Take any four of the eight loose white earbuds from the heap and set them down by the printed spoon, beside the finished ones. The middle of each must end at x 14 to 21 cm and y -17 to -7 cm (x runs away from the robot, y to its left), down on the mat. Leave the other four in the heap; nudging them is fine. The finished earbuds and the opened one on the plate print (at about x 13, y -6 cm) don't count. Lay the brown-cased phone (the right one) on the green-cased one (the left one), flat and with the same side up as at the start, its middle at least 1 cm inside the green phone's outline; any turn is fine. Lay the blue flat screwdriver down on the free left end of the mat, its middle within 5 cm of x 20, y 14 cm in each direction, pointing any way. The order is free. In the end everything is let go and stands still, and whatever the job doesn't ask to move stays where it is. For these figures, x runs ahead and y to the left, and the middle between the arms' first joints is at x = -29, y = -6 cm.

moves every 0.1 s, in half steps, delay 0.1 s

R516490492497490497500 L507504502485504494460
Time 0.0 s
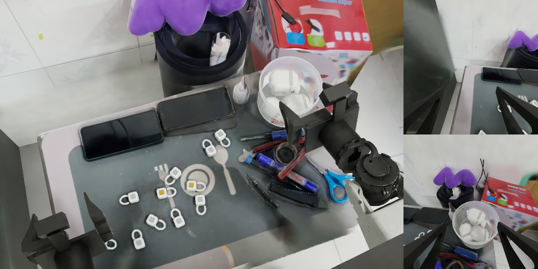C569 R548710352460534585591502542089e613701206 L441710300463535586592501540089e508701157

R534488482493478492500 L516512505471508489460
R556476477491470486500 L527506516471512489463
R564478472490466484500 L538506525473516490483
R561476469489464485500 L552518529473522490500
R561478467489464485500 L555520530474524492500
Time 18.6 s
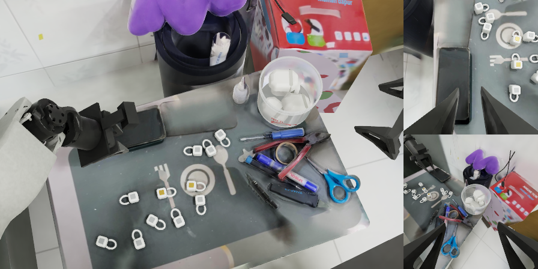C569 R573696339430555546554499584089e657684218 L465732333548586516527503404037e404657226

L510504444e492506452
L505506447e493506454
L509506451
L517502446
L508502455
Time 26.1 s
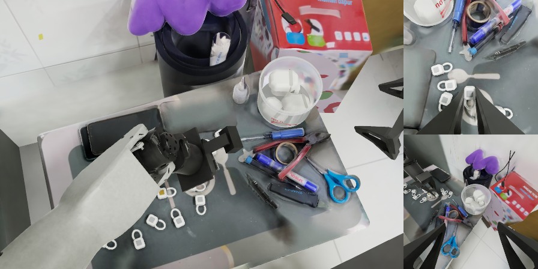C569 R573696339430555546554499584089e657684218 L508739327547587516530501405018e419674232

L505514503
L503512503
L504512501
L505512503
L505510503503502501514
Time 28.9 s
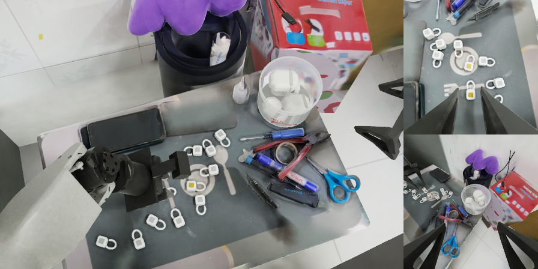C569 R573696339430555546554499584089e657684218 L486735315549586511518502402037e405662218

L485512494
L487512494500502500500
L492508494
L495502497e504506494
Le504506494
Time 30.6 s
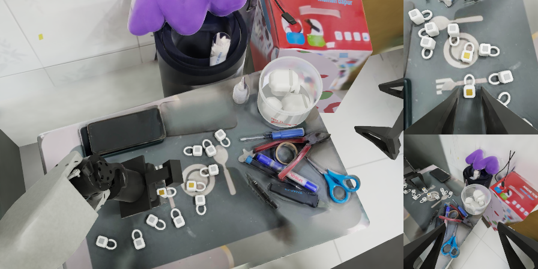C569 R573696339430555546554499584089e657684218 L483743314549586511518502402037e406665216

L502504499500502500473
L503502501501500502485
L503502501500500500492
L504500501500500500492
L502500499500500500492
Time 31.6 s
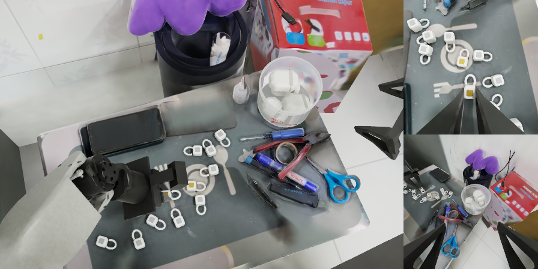C569 R573696339430555546554499584089e657684218 L485737312550586509517501401018e405664216

L493482504
L496496501
hold
hold
L513500513500494500490
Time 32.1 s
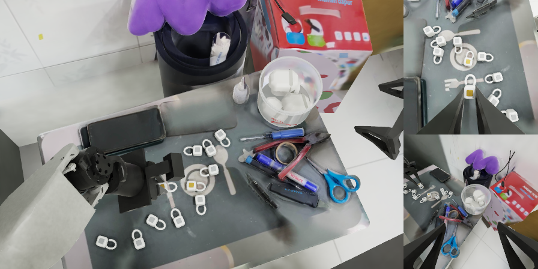C569 R573696339430555546554499584089e657684218 L484733314549586511517503401018e405663217

L526500527500486500490
L545500546500480500490
L558500554501478497490
L546498543501484497490
L538506531499486498490
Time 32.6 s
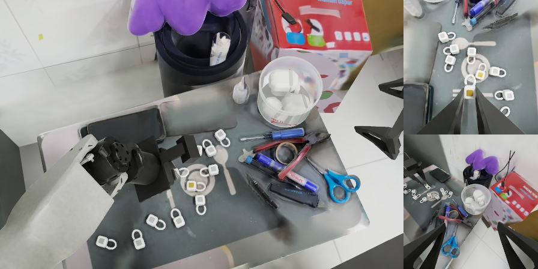C569 R573696339430555546554499584089e657684218 L492733323547586518532502405018e409668222

L529512530500484500490
L528514533502486499490
L525508517499494498490
L513512508
L502518506
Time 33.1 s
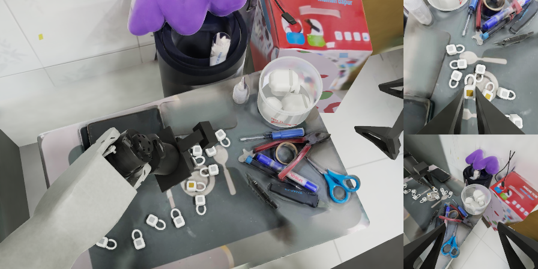C569 R573696339430555546554499584089e657684218 L498736328546586521540501408018e415673225

L495524504
L499516503
L503512501
L503512503
L503512503
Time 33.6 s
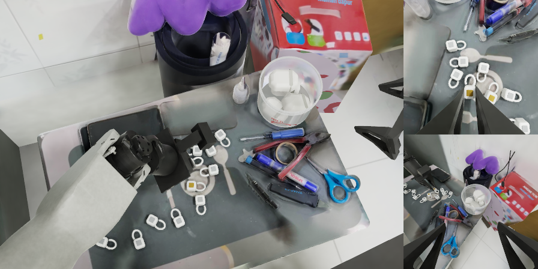C569 R573696339430555546554499584089e657684218 L497740328545587521541501409018e416674225

L501512504
L501512502
L501508504503500501514
L503506501503500501508
L503504501502500499505
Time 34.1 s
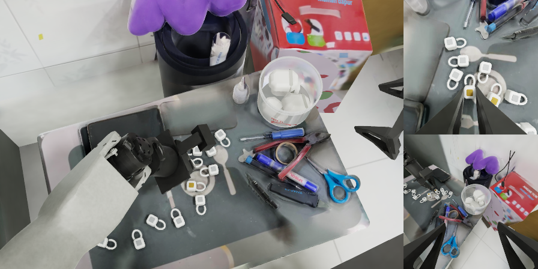C569 R573696339430555546554499584089e657684218 L496742328545587522541502409026e416675225

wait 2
L499498504
L499498504
hold
L501482502
L501464502
L496452476500500500512
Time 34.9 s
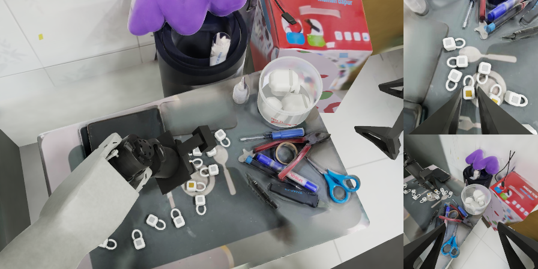C569 R573696339430555546554499584089e657684218 L498741328545586522541501409026e415674223

L488446453500500500511
L477468434501498502507
L474492424
L481506420
L487508424
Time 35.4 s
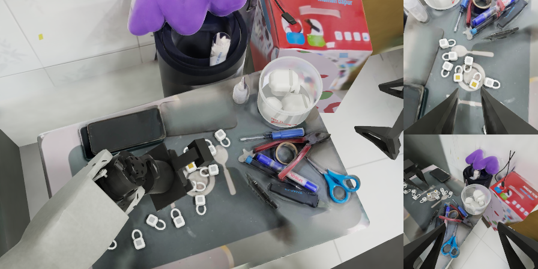C569 R573696339430555546554499584089e657684218 L495733315545586524541503409037e410670214

L489504443
L491500455
L492500463
L493500468
L497500480
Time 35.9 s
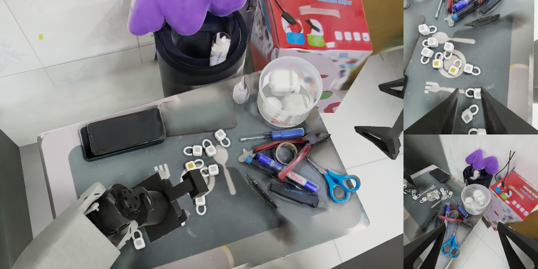C569 R573696339430555546554499584089e657684218 L492734304544587523542503409037e407668205

L497504486
L501506489
L500510487
L499512485
L497512484
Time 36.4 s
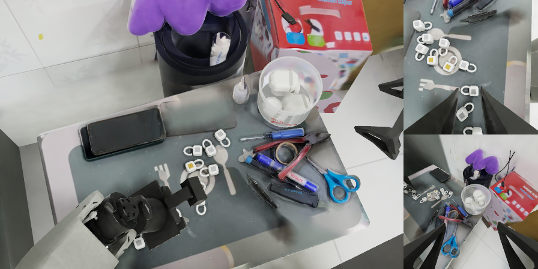C569 R573696339430555546554499584089e657684218 L492736302545586523542503409037e406667202

L497510486
L497506492
L499502496e494492502
Le495492504
hold
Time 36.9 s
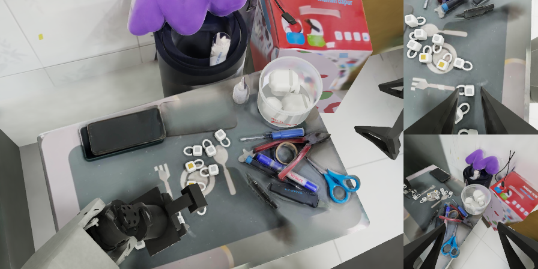C569 R573696339430555546554499584089e657684218 L493738299545587522541501409037e406667201

L495494504
L495494504
L496496501
hold
hold
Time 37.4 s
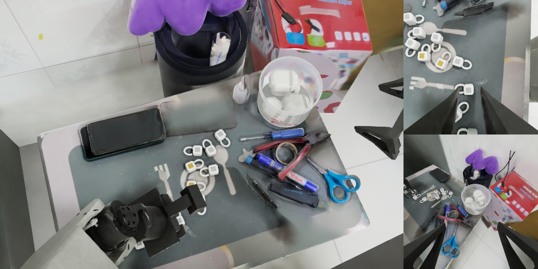C569 R573696339430555546554499584089e657684218 L492738300544587522542502409037e406667201

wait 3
L501512502500498500500
L501524504500496500500
L501526504
L504524499
L504518499
L502516499
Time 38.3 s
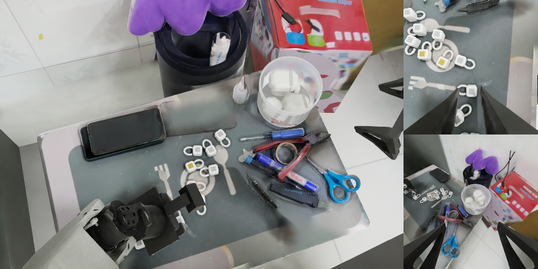C569 R573696339430555546554499584089e657684218 L491741301544586524543503410037e406668202

L503512497498500501472
L504508499498500501472
L504506499500500500485
L502506499500500500492
L499506498498500501492
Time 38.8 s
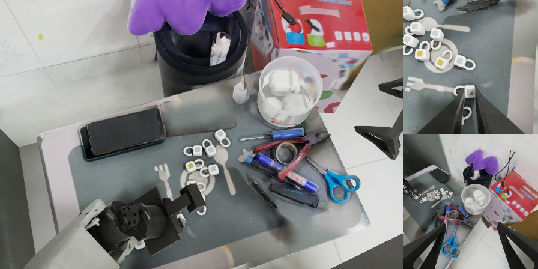C569 R573696339430555546554499584089e657684218 L492741301545586523543502410018e406668202

L499506498498500501492
L500488500
L500470500
L499452498
L500438500
L494456506
L493482504
L497496499
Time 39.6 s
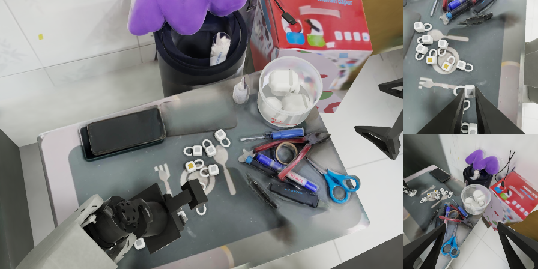C569 R573696339430555546554499584089e657684218 L492732301545586524543503410018e405666202

hold
hold
L510500511500502500490
L521500525500506500490
L538500544500512500490
L549492564502516499490
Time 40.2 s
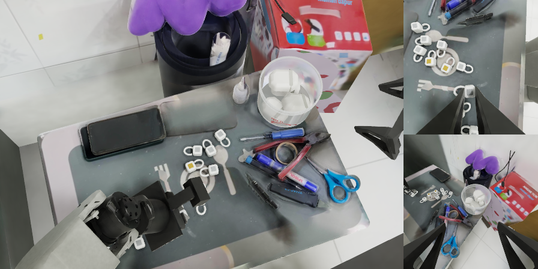C569 R573696339430555546554499584089e657684218 L495734303545587520539500408018e407667207

L552490573504516499490
L552492571504516499490
L548494562504514499490
L548494562502514499490
L549494564502516499490
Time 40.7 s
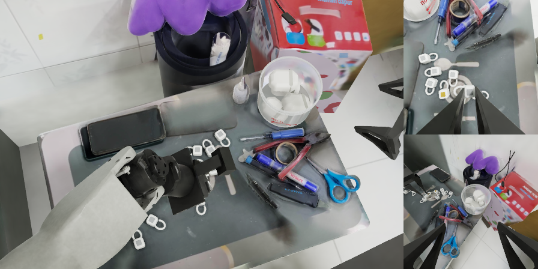C569 R573696339430555546554499584089e657684218 L507734317548587514527500404018e413671225

L543494557504514501490
L538498550504512501490
L530508538502510499490
L521514531500506500490
L512516517
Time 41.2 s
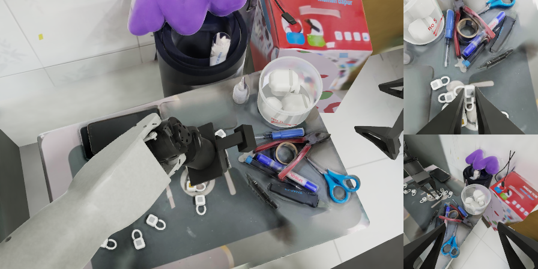C569 R573696339430555546554499584089e657684218 L515736328549587510519501402018e420672238

L507516508
L503518503
L501512502
L503512501
L504514501
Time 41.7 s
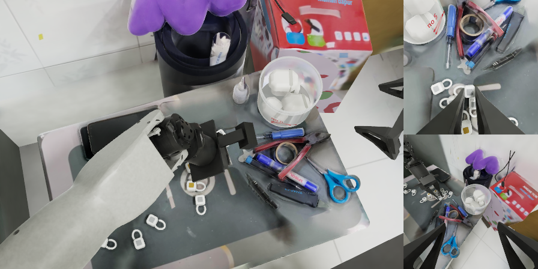C569 R573696339430555546554499584089e657684218 L515738329549587510518501402018e422673240

L504512501
L504510501
L503510501
L503510501502502499514
L503506501502502499508
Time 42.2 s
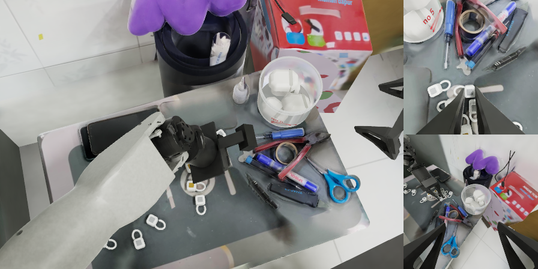C569 R573696339430555546554499584089e657684218 L515741329549587510518501402020e422674240

L503502501500500500505
L503500501
hold
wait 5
L500482500
L501464502
